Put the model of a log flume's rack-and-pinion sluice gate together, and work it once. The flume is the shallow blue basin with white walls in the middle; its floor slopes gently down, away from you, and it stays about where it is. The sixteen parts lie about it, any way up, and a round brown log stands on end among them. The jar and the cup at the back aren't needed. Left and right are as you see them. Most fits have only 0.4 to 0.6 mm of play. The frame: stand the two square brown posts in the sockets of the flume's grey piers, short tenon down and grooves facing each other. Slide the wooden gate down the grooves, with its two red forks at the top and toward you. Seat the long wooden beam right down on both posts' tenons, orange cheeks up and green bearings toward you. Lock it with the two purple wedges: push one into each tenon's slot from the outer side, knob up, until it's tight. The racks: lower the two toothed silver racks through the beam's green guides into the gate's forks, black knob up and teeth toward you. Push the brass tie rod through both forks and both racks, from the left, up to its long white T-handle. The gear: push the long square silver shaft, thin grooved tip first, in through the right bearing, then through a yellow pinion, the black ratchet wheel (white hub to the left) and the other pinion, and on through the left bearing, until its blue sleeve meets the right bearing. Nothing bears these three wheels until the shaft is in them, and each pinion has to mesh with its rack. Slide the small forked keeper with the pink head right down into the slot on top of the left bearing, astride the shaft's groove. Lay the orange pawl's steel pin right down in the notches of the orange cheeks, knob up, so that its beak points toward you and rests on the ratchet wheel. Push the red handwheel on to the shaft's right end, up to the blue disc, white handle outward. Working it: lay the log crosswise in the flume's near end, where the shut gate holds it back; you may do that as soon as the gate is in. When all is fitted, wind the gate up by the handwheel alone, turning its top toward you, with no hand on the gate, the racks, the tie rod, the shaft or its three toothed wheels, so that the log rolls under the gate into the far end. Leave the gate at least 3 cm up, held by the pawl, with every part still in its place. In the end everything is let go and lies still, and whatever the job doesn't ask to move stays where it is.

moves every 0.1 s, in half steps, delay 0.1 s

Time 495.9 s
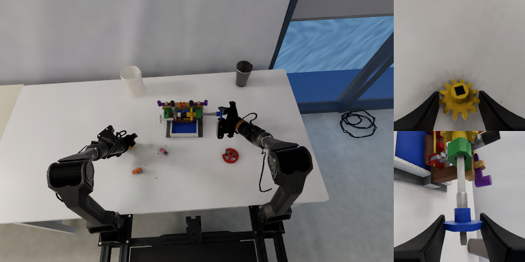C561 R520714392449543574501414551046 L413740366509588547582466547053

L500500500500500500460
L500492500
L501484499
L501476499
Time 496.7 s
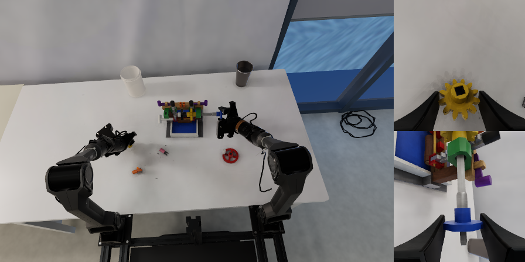C561 R520714392449543574501414551046 L413735366509588547582467547053

L502458496
L500470497
L500482497
L500488497
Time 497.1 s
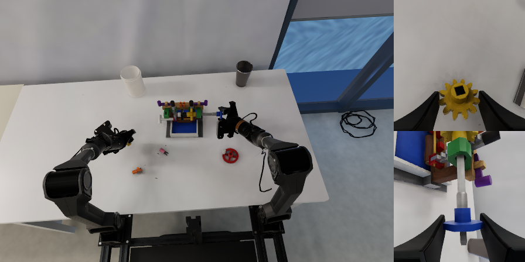C561 R520714392449543574501414551046 L414731366509588547582467546053

L499490499
L499490499
L499490499
L499492499
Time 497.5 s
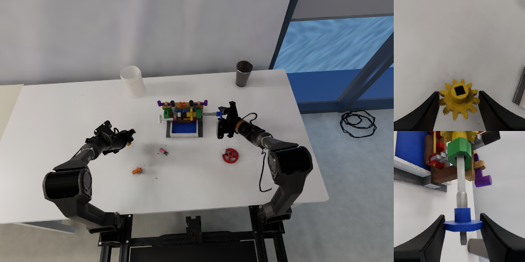C561 R520714392449543574501414551046 L414731366509588547582466547053

L499496499
hold
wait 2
L503474500
L506448500
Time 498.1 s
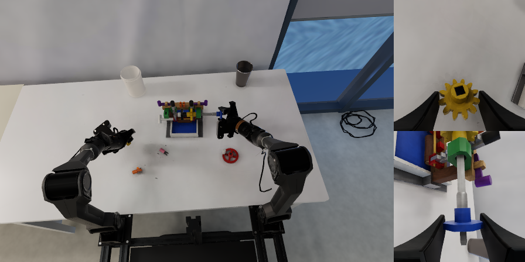C561 R520714392449543574501414551046 L414730366509588547582466547053

L513418494510490496490
L522402486520480493490
L531408478528474489490
L536420471531474483490
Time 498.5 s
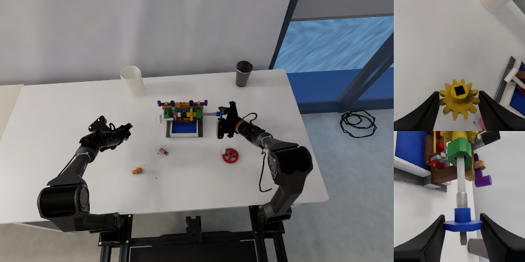C561 R520714392449543574501414551046 L416713365507582557576459550053

L537440475531476481490
L538448488534476478490
L544462507534480472490
L547472520534482469490
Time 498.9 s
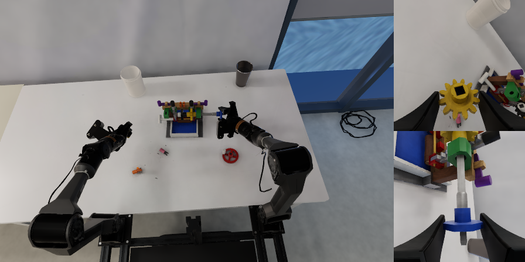C561 R520714392449543574501414551046 L422703362507570571564442551053

L559482533535488467490
L568488541533490462490
L575498546531496462490
L580512544526500463490
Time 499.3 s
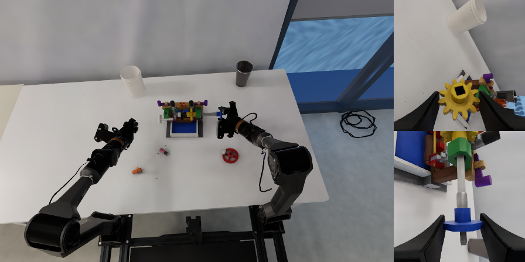C561 R520714392449543574501414551046 L430700367513556582550425543053

L560516532517502468490
L565520525514506471490
L574526523514510471490
L571526520513510472490
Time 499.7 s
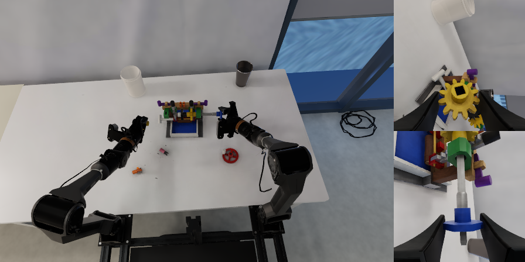C561 R520714392449543574501414551046 L441702373522543587535413534053

L574528514512510471490
L580528509510512467490
L568526504509512474490
L568526498507514472490
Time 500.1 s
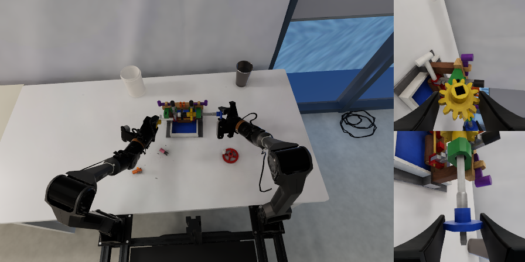C561 R520714392449543574501414551046 L453705376533533588521406528053

L568524496506514471490
L561524494506514473490
L549520502504512478490
L541518509502510482490
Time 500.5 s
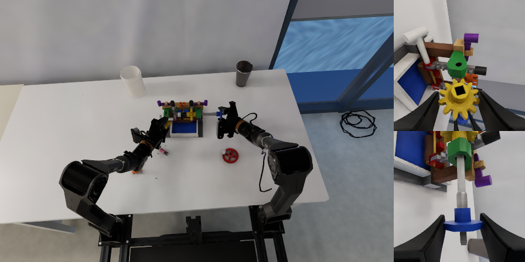C561 R520714392449543574501414551046 L463709376544524587506403524053

L536514513502510485490
L533508513502508487490
L525504510502506490490
L516504509503504495490
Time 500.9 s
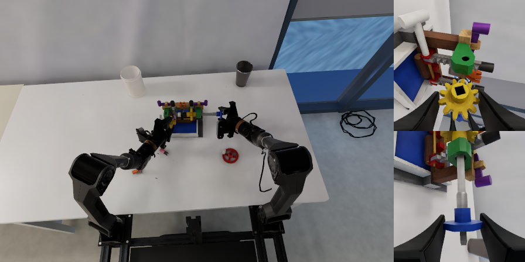C561 R520714392449543574501414551046 L467711379548521585500403524053

L511502512
L508502515
L505502517
L502504517
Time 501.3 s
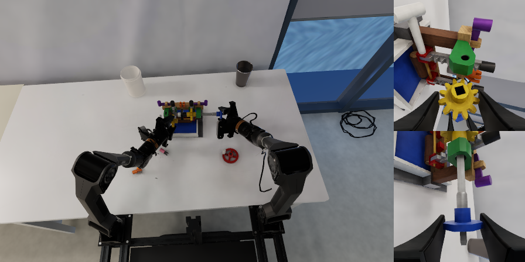C561 R520714392449543574501414551046 L468711381550519585499403523053

L502506511
L502508506
L501510501
L501510501
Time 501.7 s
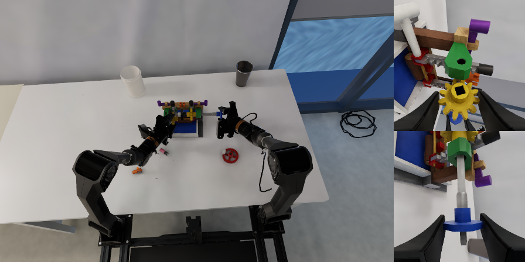C561 R520714392449543574501414551046 L468710382550519585498403522053

L500510500
L501510499
L501508499
hold
hold
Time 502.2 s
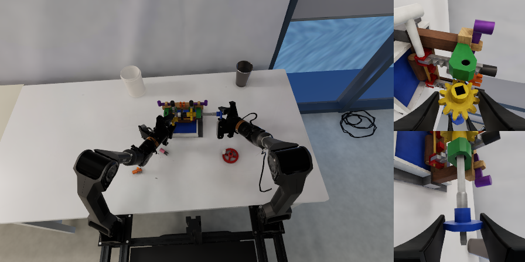C561 R520714392449543574501414551046 L468712382550520584499403523053

hold
hold
hold
hold
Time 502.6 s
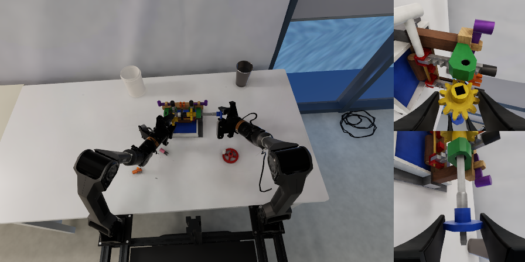C561 R520714392449543574501414551046 L468711382550519585499403523053

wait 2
L500500506
L501500513501500499490
L499500517
L497498521
L495494521
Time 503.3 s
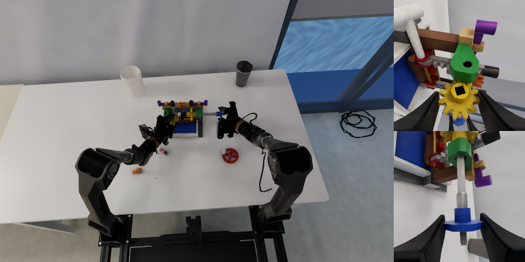C561 R520714392449543574501414551046 L469712383550519584500403522053

L492492524
L492492524
L493492525
L491492526
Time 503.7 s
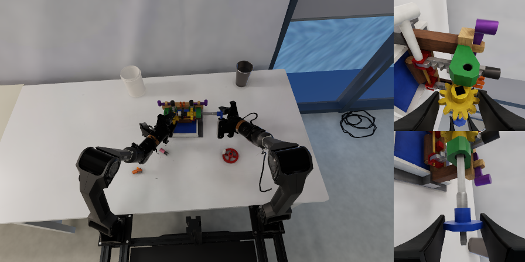C561 R520714392449543575502414551046 L469712385552519583501402522053

L490490528
L489488523
L489486521
L489482518502496496490
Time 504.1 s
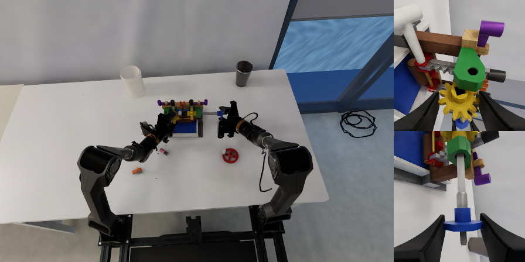C561 R520713392449543575502414551046 L469714386552521583502403523053

L491482516503496495490
L494482514502496496490
L497488508
L497488508
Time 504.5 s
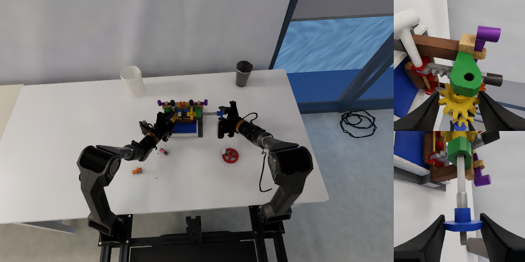C561 R520713392449543575500413550046 L468713388551520584500403523053

L497490505
L497490505
L497490505
L498492504
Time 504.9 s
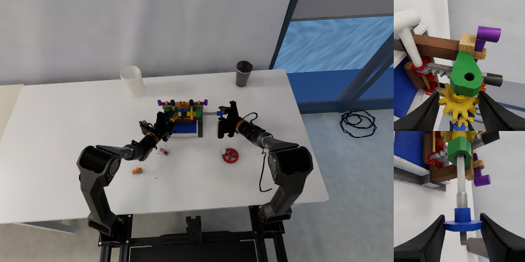C561 R520713392449543575501414550046 L468713388551520584500403523053

L498492504
L497492503
L498492504
L497494503
L497494503
L497494503
L497494503
L499494501
L499494501
L499496501
L499496501
L499496501
L499496501
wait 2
R500502500 L502500496
R500500503 L503504492
L505506488500502500490
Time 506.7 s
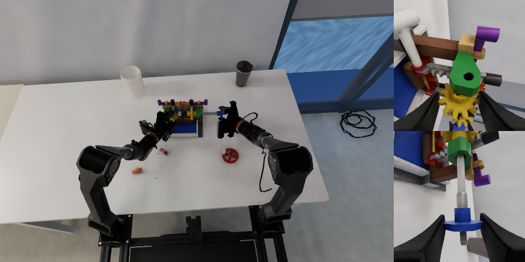C561 R520713392449543575502414551046 L468712388551520584500403523053

L505508488
R501500504497500500490 L505510482
R502498509 L507520475494504505490
R504498507 L507520475494504505490
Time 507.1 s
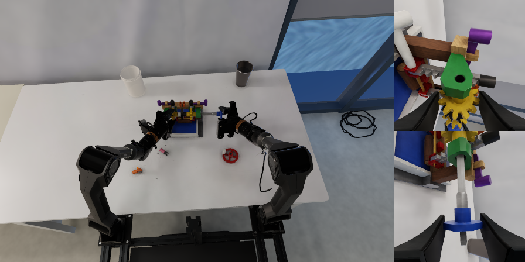C561 R520713392449543574501414551046 L468711388550517585498402521053

R504498507 L507522475494504505490
R504498507 L507522478494504505490
R505498506 L507522478494504505490
R505498506 L508522479495504507490
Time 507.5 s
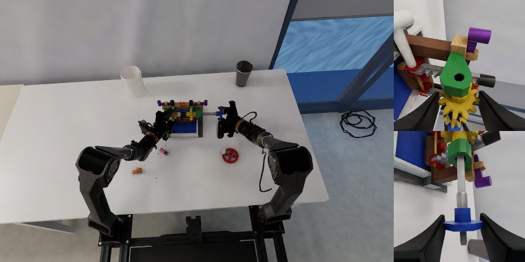C561 R519713392448544573500414551046 L468710388550517585497402521053

R504498504 L508524479495504507490
R503498503 L507522483496504504490
R503498503 L506522486494504502490
L506522489493504504490
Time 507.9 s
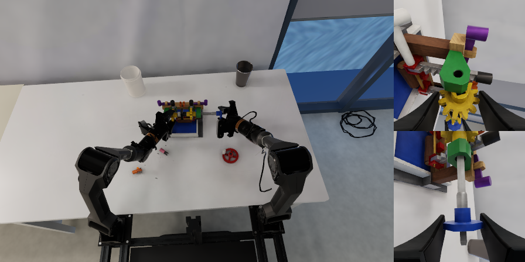C561 R519713392449544573500414552046 L468710387550517585498402520053

L506520492494502502490
L505516493494502502490
L502514496
L503510497
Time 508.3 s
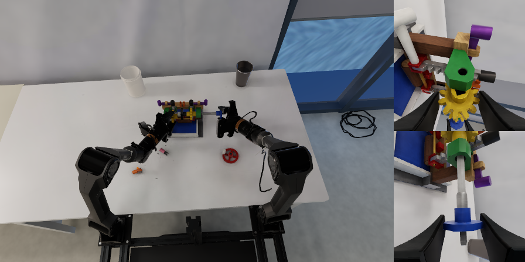C561 R519713392449544574500414552046 L468711386550518585499402521053

L501508499
L501504499
hold
hold
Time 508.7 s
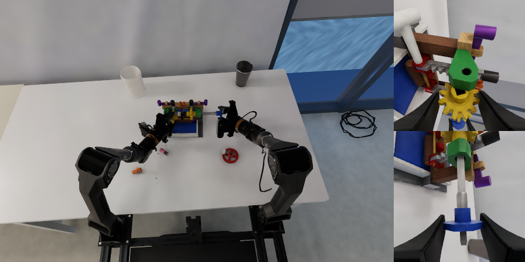C561 R519713392449544574500414552046 L468712386550519584499403523053

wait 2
L497496505
L495492510
L494490511501500499490
L493488517
L495486521
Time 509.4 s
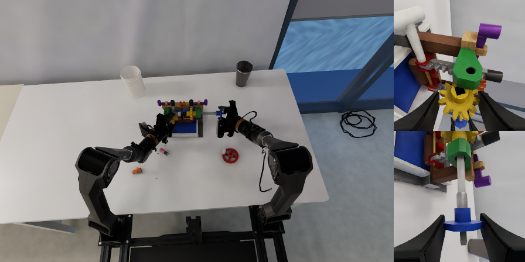C561 R520713392449544574500414552046 L468713385551521583500403524053

L494488524
L496492525
L496494520
L496494514
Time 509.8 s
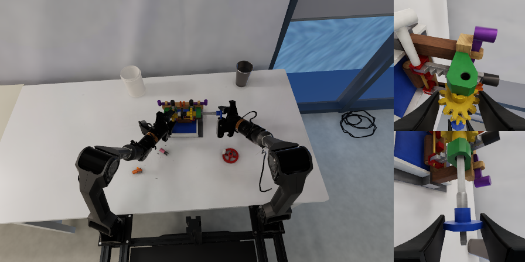C561 R520713392449544574501414552046 L468712388551520584499403523053

L495496510
L495496510
L495496510
L495496510
L497496508
L495498507
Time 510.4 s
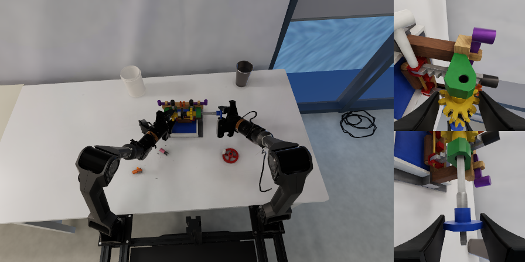C561 R520713392449544574501414552046 L468712388551519584499403523053

L496498504
hold
hold
hold
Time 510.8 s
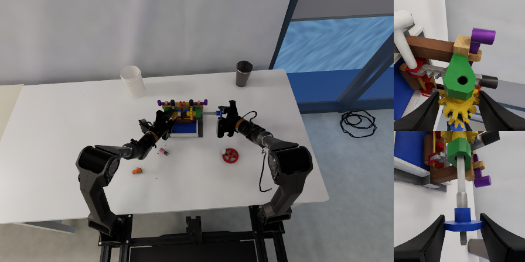C561 R520713392449544574501414552046 L468711389551519584499403523053

L500500503
hold
R496500501 L498498504
R492500500 L498498504499498499490
R487500501 L498498504
R484500500
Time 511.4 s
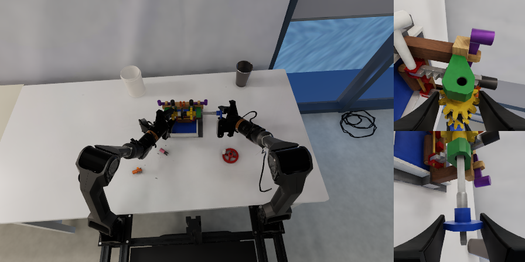C561 R520713392449544574501414552046 L468711389551519584499403523053

R484500500
R482500500
R480502499
R479502500
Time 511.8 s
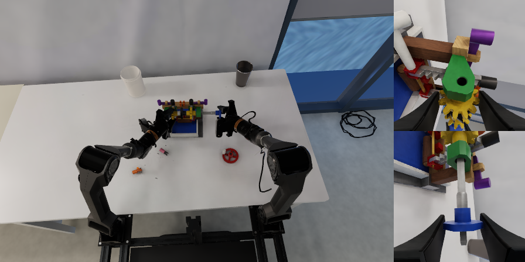C561 R518713393450544574501414552046 L468711390551519584499403523053

R479502500
R476502500
R477502499
R482502498
